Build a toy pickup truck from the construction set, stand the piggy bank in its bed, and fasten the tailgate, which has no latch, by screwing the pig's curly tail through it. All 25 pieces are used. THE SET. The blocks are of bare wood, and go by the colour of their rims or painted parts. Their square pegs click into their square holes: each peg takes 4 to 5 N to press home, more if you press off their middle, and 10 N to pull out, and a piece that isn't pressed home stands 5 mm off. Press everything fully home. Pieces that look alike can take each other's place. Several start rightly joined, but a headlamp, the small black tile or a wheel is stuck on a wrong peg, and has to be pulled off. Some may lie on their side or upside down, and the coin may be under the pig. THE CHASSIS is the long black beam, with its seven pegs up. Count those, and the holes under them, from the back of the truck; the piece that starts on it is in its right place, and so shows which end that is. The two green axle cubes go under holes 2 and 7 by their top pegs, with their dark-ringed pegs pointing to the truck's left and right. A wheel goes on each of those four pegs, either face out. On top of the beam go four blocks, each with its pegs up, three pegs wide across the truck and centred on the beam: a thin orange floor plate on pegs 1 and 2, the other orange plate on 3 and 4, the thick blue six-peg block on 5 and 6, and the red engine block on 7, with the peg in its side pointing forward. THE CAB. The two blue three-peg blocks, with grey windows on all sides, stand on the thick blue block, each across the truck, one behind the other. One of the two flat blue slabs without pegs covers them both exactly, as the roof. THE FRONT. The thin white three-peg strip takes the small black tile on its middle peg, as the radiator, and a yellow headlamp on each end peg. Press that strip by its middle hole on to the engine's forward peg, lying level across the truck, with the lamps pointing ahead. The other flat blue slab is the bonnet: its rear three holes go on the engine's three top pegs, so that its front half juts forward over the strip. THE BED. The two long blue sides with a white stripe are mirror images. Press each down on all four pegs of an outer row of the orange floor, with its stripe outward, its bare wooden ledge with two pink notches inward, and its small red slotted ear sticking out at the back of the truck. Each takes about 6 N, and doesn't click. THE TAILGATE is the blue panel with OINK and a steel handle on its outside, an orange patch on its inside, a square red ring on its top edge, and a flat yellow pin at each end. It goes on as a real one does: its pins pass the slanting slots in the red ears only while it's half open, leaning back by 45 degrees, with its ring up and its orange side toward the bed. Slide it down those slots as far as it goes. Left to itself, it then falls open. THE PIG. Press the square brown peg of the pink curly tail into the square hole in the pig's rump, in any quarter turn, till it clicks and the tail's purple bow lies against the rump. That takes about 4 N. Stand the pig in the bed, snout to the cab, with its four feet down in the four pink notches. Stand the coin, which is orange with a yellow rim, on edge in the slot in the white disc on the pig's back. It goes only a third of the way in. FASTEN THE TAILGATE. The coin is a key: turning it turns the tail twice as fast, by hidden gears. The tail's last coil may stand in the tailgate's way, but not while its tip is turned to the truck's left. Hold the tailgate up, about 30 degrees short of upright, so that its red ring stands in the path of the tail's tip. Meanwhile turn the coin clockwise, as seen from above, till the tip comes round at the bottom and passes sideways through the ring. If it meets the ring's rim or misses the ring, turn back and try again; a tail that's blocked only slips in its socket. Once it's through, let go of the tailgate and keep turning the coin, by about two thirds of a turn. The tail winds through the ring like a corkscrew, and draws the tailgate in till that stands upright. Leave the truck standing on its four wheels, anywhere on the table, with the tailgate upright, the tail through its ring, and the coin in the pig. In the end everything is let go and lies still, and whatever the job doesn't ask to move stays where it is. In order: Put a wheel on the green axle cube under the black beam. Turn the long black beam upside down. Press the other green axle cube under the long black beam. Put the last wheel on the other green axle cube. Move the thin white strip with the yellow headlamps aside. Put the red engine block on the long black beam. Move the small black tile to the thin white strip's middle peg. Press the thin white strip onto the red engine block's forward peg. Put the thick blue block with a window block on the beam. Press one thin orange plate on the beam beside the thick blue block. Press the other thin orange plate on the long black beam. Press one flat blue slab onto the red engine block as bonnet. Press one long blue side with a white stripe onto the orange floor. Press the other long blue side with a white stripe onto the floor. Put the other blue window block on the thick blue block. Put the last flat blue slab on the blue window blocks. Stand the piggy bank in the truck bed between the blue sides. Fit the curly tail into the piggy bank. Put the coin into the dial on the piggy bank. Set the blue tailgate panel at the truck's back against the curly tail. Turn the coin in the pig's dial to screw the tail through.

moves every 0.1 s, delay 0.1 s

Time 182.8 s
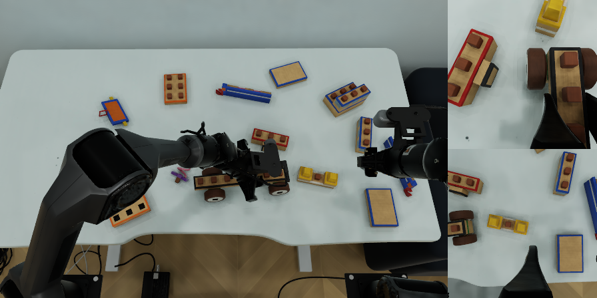C566 R583663314497594535600502502062 L528699318556583509515501401031

L503496502
L502497502
L502497502
L502497502
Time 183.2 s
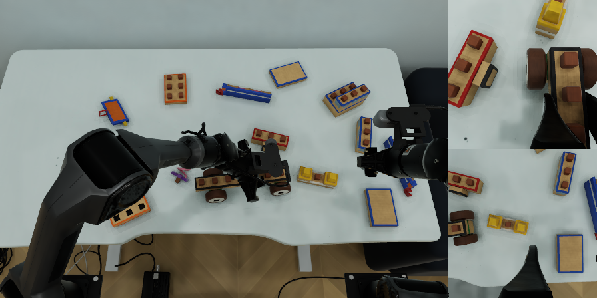C566 R583663314497594535600502502062 L529699318556582509516500401031

L502497502
L501497502
L501497502
L501497501
L501497501
L501497501
L501497501
L501497501
L501498501
L501498501
L502500503500499499490
L503503504500499498490
L503504504
L502504504
L500503503
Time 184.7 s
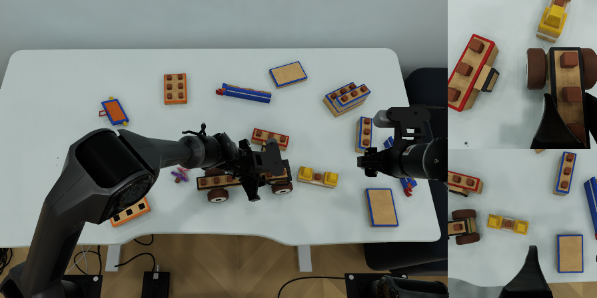C566 R583663314497594535600502502062 L530699319557581510517500401031

L500501503
L499501503
L499501503
L499501502
L499501502
L499501502
L499501502
L499501502
L499501502
L499501502
L499501502
L499501502
L499501502
L499501502
L499501502
L499501502
L499501502
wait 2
L499500501500499499514
L499500501500499499514
L499500501500499500512
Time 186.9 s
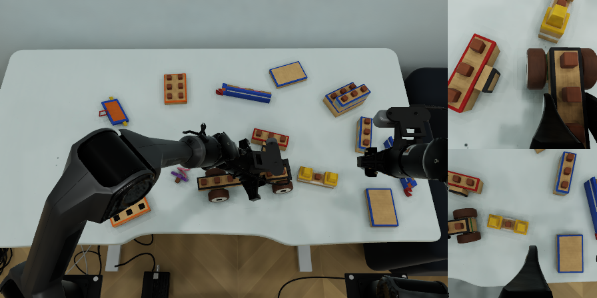C566 R583663314497594535600502502062 L530699320558581511517500402043

L498501500
L498502499
L498501499
L498501499
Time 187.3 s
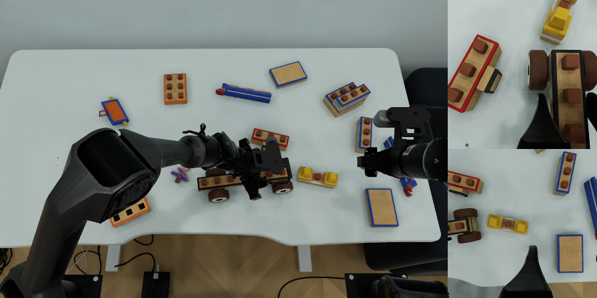C566 R583663314497594535600502502062 L530699320558580511519500402043

L498501499
L498501499
L498501499
L498501499
L498501499
L498501499
L498501499
L498501499
hold
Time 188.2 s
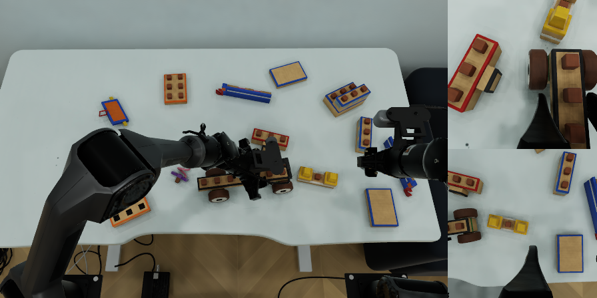C566 R583663314497594535600502502062 L530699320558581511518500402043

hold
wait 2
R497506501498493498491 L491489497
R495511502495486496491 L483478496
R493513503495482495495 L474472500500499499500
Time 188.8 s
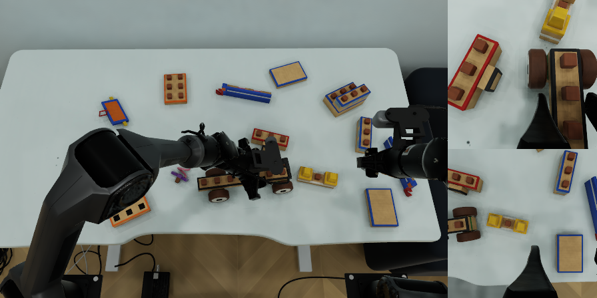C566 R583665314497595532600500507054 L529696319558581512518501402043

R493510506496482495500 L470471505500497499500
R494506508498485495500 L471476506
R494505509498486496500 L471480508499497500500
R494505508498485496500 L469482511500495500500
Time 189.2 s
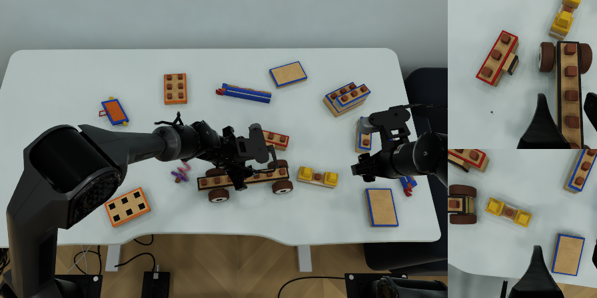C566 R581669314496596526597497524054 L519686324558579517523504403043

R494506508498484496500 L468484512500494500500
R494506507498484496500 L466485514500493500500
R494507507498484496500 L465486515500493500500
R494507508499485496500 L464487514500493500500
